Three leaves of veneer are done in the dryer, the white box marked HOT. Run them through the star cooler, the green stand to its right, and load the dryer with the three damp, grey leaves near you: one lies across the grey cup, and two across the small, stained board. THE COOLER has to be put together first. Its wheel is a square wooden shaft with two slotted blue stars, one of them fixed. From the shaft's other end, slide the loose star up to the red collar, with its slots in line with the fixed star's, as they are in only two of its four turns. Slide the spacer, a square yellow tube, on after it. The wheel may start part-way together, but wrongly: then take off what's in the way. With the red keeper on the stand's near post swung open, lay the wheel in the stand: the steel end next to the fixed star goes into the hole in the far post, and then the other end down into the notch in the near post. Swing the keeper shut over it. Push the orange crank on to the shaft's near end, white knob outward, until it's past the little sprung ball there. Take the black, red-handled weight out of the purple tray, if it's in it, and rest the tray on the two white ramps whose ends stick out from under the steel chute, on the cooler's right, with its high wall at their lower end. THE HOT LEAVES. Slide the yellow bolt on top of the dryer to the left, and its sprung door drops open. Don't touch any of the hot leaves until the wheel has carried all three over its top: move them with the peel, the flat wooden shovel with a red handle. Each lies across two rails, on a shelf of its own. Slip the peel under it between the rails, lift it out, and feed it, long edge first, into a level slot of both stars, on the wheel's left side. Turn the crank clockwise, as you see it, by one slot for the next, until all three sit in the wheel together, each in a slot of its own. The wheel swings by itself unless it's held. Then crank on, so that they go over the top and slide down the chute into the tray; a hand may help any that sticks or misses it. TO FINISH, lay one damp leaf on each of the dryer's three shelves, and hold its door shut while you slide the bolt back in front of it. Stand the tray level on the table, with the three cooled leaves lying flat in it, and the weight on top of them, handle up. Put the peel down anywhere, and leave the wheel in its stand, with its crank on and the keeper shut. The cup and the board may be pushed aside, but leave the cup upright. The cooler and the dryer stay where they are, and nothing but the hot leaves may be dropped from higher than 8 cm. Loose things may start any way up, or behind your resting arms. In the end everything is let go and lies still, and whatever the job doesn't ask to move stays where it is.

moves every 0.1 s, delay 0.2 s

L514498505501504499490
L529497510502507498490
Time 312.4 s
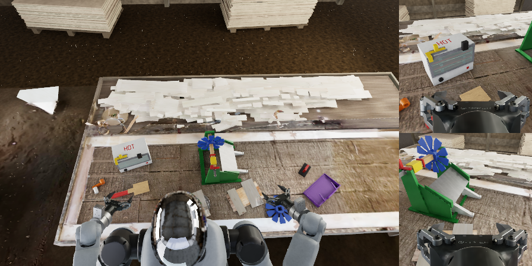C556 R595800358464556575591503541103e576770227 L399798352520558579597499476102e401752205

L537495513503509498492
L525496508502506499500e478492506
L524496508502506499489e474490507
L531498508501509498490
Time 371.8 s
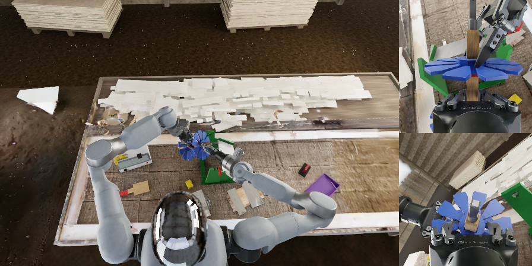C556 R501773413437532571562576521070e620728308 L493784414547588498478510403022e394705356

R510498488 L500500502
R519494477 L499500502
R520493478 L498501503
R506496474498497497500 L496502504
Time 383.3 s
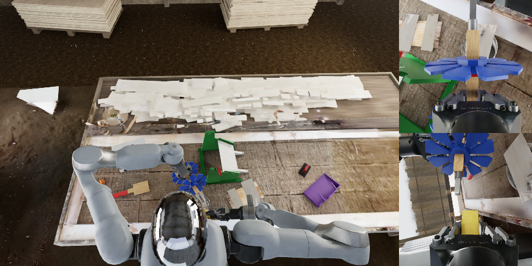C556 R504789319405530505529594484032e627706275 L484801369525597497416520449022e384701350

L500508494500503501490
L501507495
L501507495501502501490
L501507495
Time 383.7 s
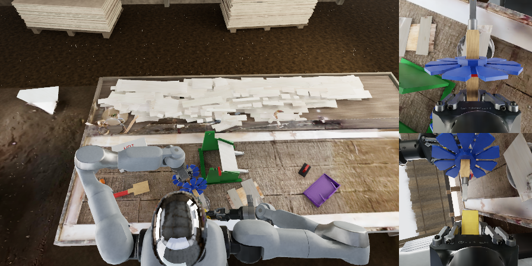C556 R504789318405530505529594484032e627705275 L484804367523597497414519453022e385701351

L501507494500502501490
L500505496
L500503498
L499502499
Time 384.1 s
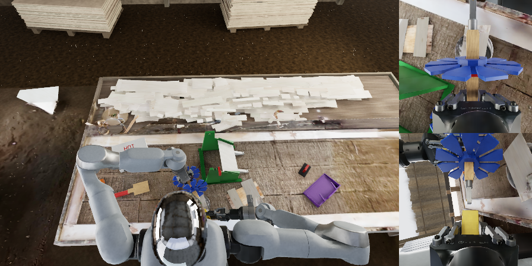C556 R504789319405530505529594484032e627705275 L485805366522597497413519455022e386702352

L499502499
L499502499
L499502499
L499502499
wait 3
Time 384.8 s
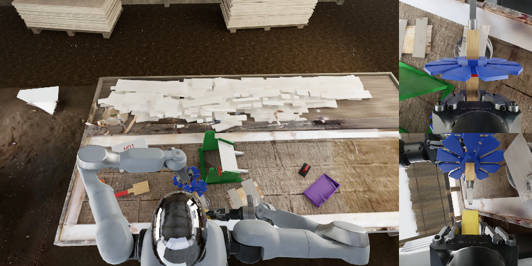C556 R504789318405530505529594484032e627706276 L485806365522597497413519455022e387702352

hold
R497503508
R494505515501501500490
R492506521
R491506523
R490506525
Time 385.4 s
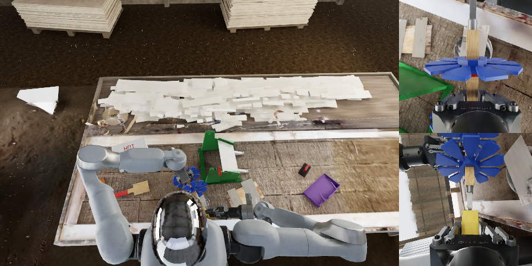C556 R502790321405530506529594484032e627708278 L485806365522597497413519455022e386702352

R490506524
R491506521
R492505519
R494504515
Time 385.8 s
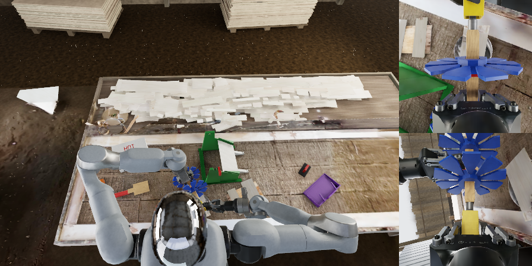C556 R498793331405530506529594484032e627716285 L485806365522597497413519455022e386702352

R495503513
R494503514
R493504517
R496502512
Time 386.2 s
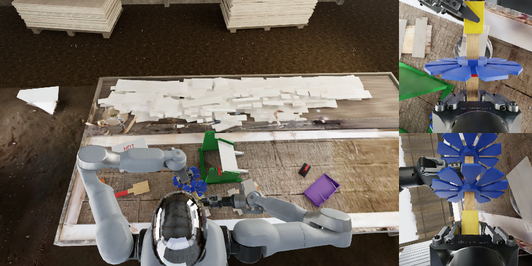C556 R496795337405530506529594484032e626720290 L484806365522598497413519455022e386702352

R497502510
R496502511
R495502512
R497501509
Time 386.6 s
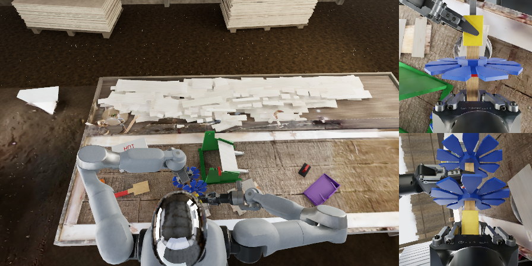C556 R494796341405530506529594484032e625723294 L484806365522598497413518455022e386702352

R498501507
R498501506
R497501506
R498501506
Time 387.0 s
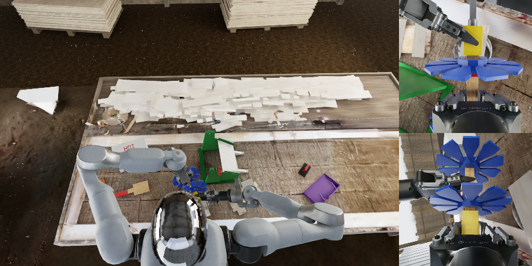C556 R492797344405530506529594484032e624725297 L484806365522597497413518455022e386702352

R498501507
R498500505
R499500504
R500499503 L502499499
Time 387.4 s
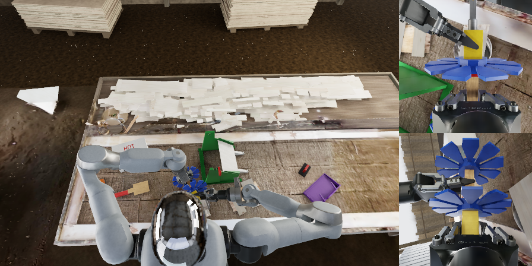C556 R491798346405530506529594484032e624726298 L484806366522598498413518455022e386702352

R500499503 L502499499
R500499503 L502499499
R500499503 L502499499
R500499503 L502499499
R500499503 L502499498
R500499502 L502499498
L502499498
R500500502 L502499498
R500499502 L502499498
R500499502 L502499498
R500500502 L502499498
R500500502 L502499498
R500499502 L502499498
R500499502 L502499498
R500499502500500500519 L502499498
R500499502500500500519 L502499498
R500500502500500500516 L501500498
R500501499500500500506 L496502503
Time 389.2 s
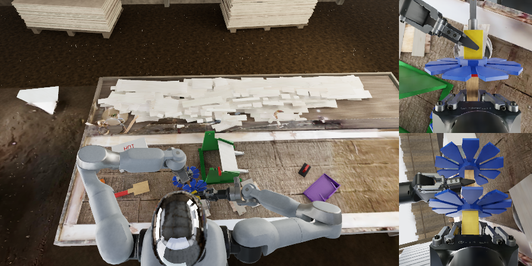C556 R491798346405531506529594484033e623726298 L484806366522598497413518455022e386702352

L496502503
R500500497 L496502502
R500500497 L496502502
R500500497 L496502503
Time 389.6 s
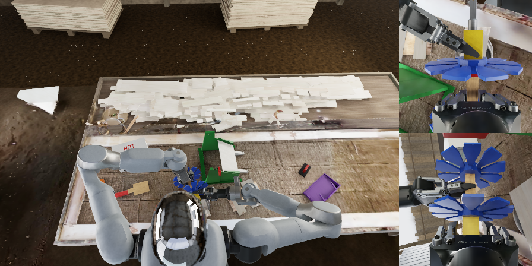C556 R491797347405530506529594484049e623726299 L486806365523597497412519456022e387702352

R500500497 L496502503
R500500497 L496502502
R500500497 L496502502
R500501497 L496502502
R500501498 L496502502
L496502502
L497501502
L498501501
hold
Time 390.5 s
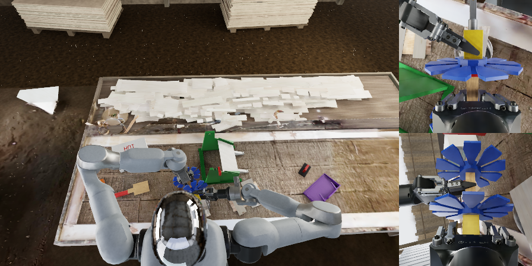C556 R491798347405530506529594484049e624726298 L485806365522597497412519456022e387702352

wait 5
R515495499
R529491499
R532492502
R533497504500503496500
R536501503500505493500
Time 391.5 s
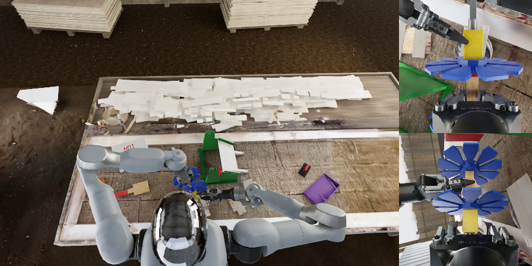C556 R498795345405530505529594484050e625722294 L485806365522597497412519455022e387702352

R538501503500506492500
R522500502500503496500
R522502503500504495500 L503489508504502497490
R530505503499505492500 L506478516507504493490
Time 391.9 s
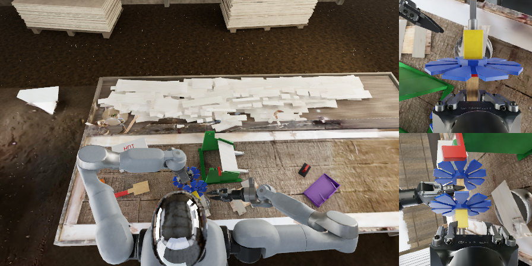C556 R511796346408538510535592481050e627714284 L485806365522597497413519455022e386702352

R538506504499507490500 L510469521509504491490
R525503503500505494500 L508478514506503494490
R525503503500505494500 L507479513506503494490
R531505503499505492500 L508475516508504493490
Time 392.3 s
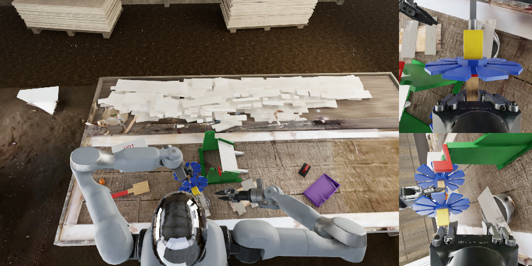C556 R522798346413547516543587477050e627708277 L486799371530595504413529460022e382700349

R538506503499506491500 L510468521510504492490e484502489
R526503503500505494500 L509477513506503494490e489504492
R526504503500505493495e497482492 L507479511505503493490
R532506504499506492495e496479493 L508476515507504492490
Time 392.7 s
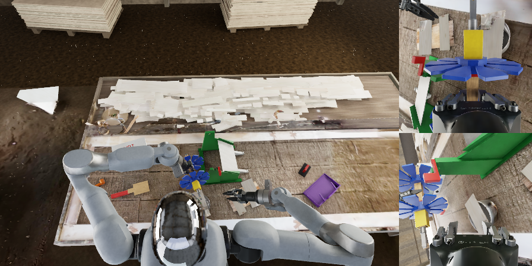C556 R534801347420556521550582472050e626702270 L488790378538592513414540468022e377699345

R538508502499506490500 L509470521509504492490
R527506502499505493500 L508477514507503494490
R527504502499505493500 L508477515507503494490
R532506502499506492500 L510474517508504492490
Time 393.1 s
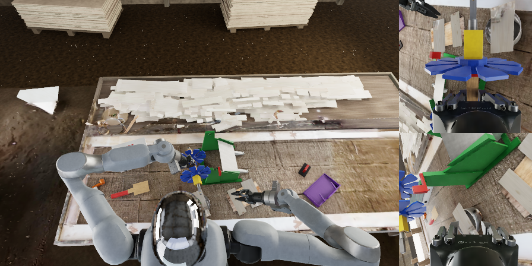C556 R544803347427564525556577468046e625696267 L490783383546587517417549475022e373700342

R538507503499507491500e495480496 L512468522509504491490e491507493
R527505503500504493500e496483502 L507477517506503494490e494508495
R528505502499504493500 L511481518505503493490
R533506502499506492500 L516481522506504492490
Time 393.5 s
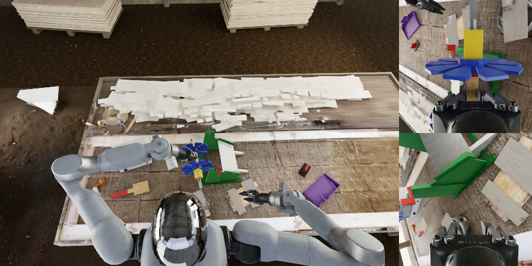C556 R557806348437572530561569461045e623690264 L494774391556579524421560486022e370701340

R540507503499507490500 L518477527507504491490
R527505502499505493500e496486503 L513483519505503494490
R527504503500505493495e496485506 L516498515501502497490
R533506501499505492495 L523509515498502498490
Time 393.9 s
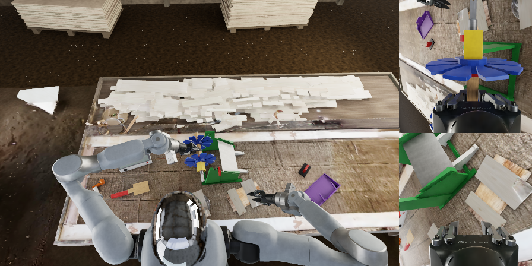C556 R569809349448579533565562456045e622685263 L499767399564572527427568494022e371703341

R539507501498506490500 L527513517497502498490
R528505503499505493500 L517509514497501499490e517512514
R526504503500505494500 L516514510496500500490e518514514
R533506502499506492500e497489507 L519521508494500501490
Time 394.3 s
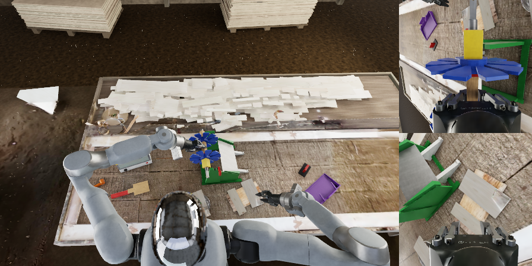C556 R581811349459584534568553450041e620681264 L506771404566571523428569495022e378705346

R540507502499506490500e497488509 L522526507493501502490
R528505501499504493500 L514518507495500502490
R527505501499505493500 L511516507496499501490
R533505503499506491500 L513518506496500501490
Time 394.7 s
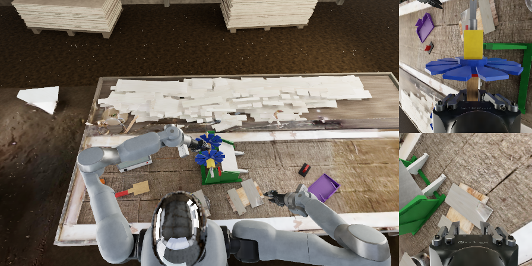C556 R593814350470589536569546444041e619678266 L513780407565575517426566490022e386710352

R539506503499506490500 L515523505496501501490
R527503503500504494500 L510514504e513513506
R527504502500505494495e500497506 L506511505e507513503
R533506502499506492495e501498508 L507510504
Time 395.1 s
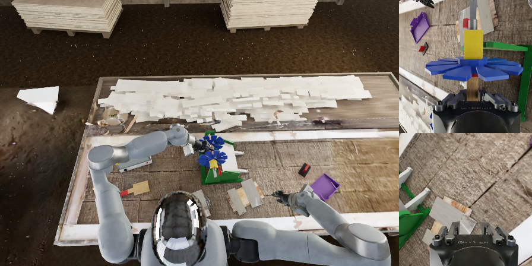C556 R605816350483592536570537439041e619677267 L517788409563577513424564486022e393713356

R539507501498506490500 L508512503
R527504503499504493500 L507509501
R525505503500504494500 L504503500
R531506503500506493500 L504498500
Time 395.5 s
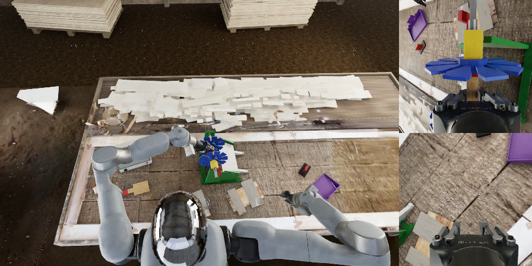C556 R618819350496594535569528433037e620677269 L518794410563577513424564486022e395717356

R537507502499506492500 L504496500
R526504502499504494500 L504496499
R527503504499504494500 L504496499
R532504504500504493500 L504496499
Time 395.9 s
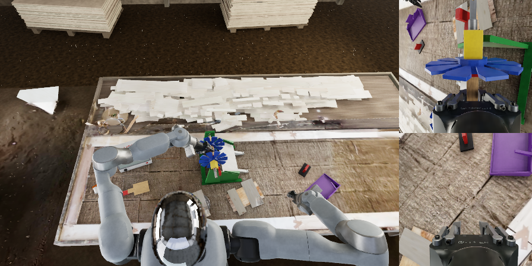C556 R630821351508594534566521428036e621679270 L518795411562577513424564486022e396718357

R538505504500505492500 L504496499
R527504502499504495500 L504496499
R526503503500503495495 L504496499
R532503503500503494495 L504497499
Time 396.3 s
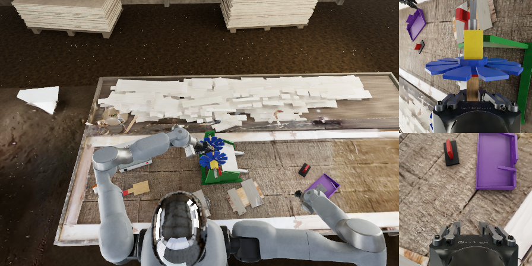C556 R642823352518593532563514424036e622682271 L518795411563577513424564486022e396718357

R538504503499504493500 L503497499
R527502503500503496500 L502498500
R527501504500502496500 L501498500
R533502503500502495500
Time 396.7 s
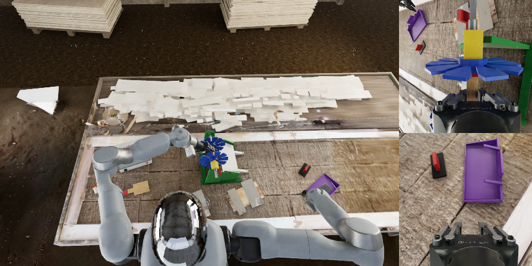C556 R654824352526592530561508421032e623686273 L519794410563577512425564486022e396718357

R538502504500502495500e503509509
R527501503500501497500e502505508
R528500503500501497500
R533501503500501496500
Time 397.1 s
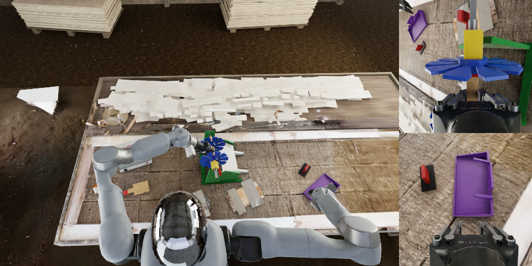C556 R666825353532590529559504420032e624689275 L519794410563577512425564486022e396718357

R538500504500501496500
R527500503
R523499503500501497500
R521500503
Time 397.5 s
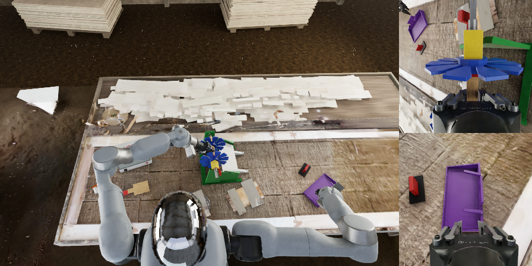C556 R678826354536589528559501419032e625693276 L519794410563576512425564486022e396718357

R519501503500501498500
R517500502
R512500502
R510500502501500499500
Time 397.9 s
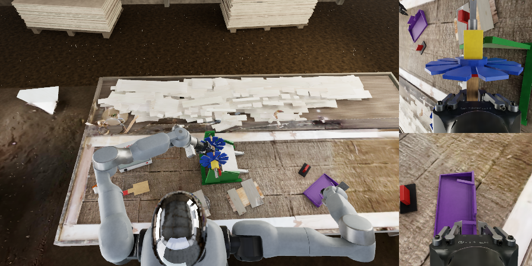C556 R686826354539588527558499419032e626696277 L519794410563576513425564486022e396718357

R508500502
R507500501500500499500
R507501501
R506500502
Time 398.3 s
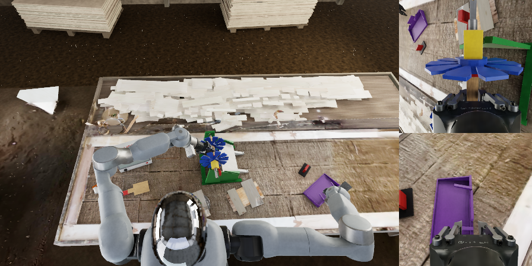C556 R690826355540587528558499419032e626697278 L519794410563576513425564486022e396718357

R506500502500500499500
R505500502
R502500502
hold
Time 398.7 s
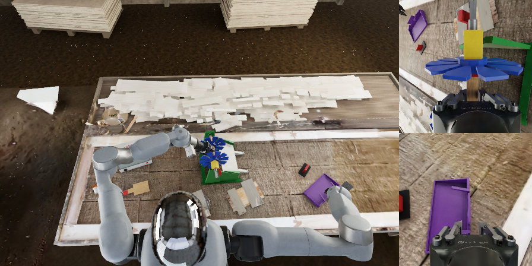C556 R692826355541587527558498419032e626699278 L519794410563576513425564486022e396718357

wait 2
R506512505 L499501504499500501490
R511525508502499500500 L499502508
R512532509 L499502511
R515529507 L498503510
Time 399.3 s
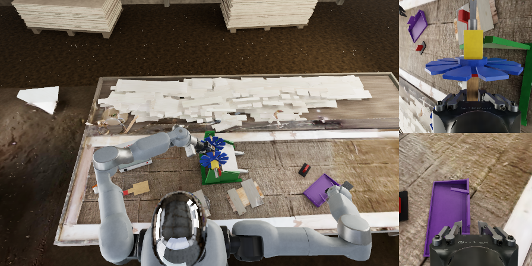C556 R694827355542587527559497419032e626701278 L519794410563577512425564486022e396718357

R512521507 L498502509
R510515507 L499502509
R506507505501500500468 L499504508503500500490
R502502503501500500468 L499506505505500500490
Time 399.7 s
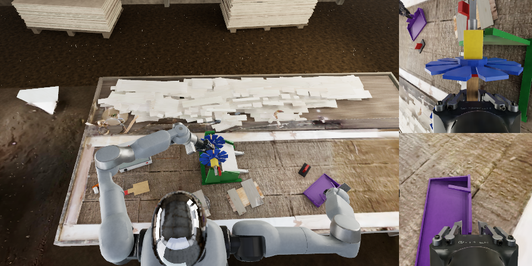C556 R698839358541587529559499420032e627714282 L519794414563577512424564486022e398717358

R501499501500500500479 L500506501504500500490
R500499501500500500495 L500505500503500501490
R500500500500500500495 L500505500503500500490
R500500500500500500495 L500506499504500500490
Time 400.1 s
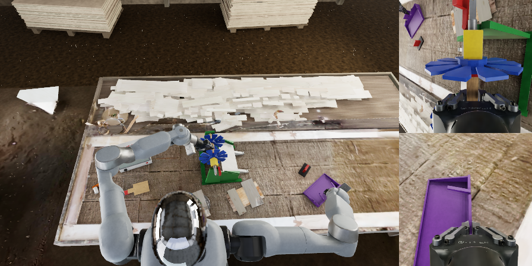C556 R699840359541587529560499420006e627718282 L519796416562577516424564489022e398718357

L500506499504500500490
L500506499503500500490
R500490500 L500504499
R500482500 L500503498
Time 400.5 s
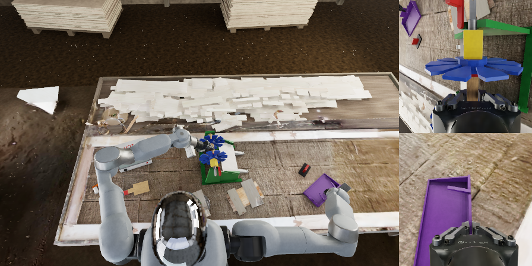C556 R699840359541587529560499420006e627717282 L519797416562576520424564493022e397719357

R502478501 L500502498
R502485501 L500502499
R501488502 L500503499
R501488502 L500503499
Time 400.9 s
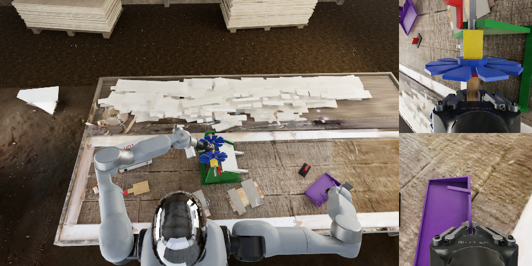C556 R699835359540587529560499420006e627713281 L519798416562576521424564493022e397719357

R502487502 L500503499
R501488502 L500502499
R501490502 L500502499
R502491502 L500502499
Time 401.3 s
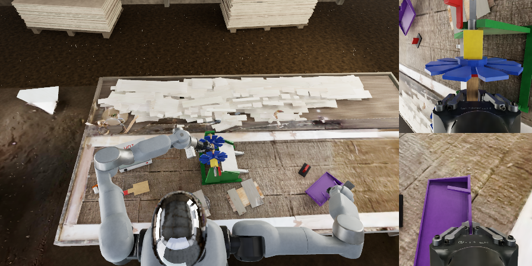C556 R699832359540587529560499420006e627710281 L519798416562576521424564493022e397719357

R501491502 L500502499
R501490503 L500502499
R501492502 L500502499
R502494502 L500502499
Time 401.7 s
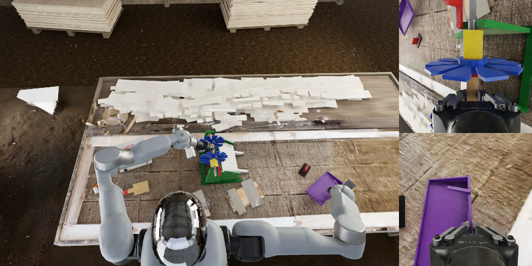C556 R699830359540587529560499420006e627709280 L519798416562576521424565493022e397719357

R501496502
R502497502
R502497502
R502497502
R502497502
R502497502
R501497501
R501498501
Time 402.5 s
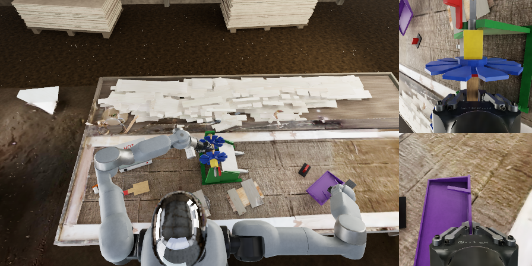C556 R699829359540587529560499420006e627708280 L519798416562576521424564493022e397719357

hold
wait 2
R487496508501496500495 L500500500500500500522
R474492515501493501495 L500500500500500500522
R466491518501491503495 L499500500500500501519
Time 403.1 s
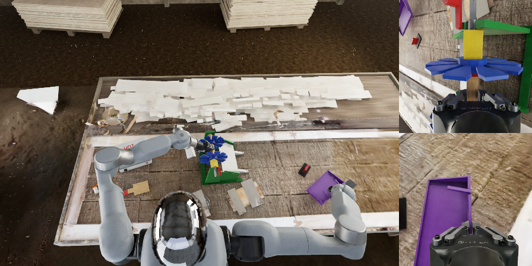C556 R699828360540587530560499420006e627707280 L519798416562576521424564493023e397719357

R478495512500494502495 L498500501500500501506
R479494512500494501495
R473493515500492501495 L498500501
R465492520501491503495 L498500501
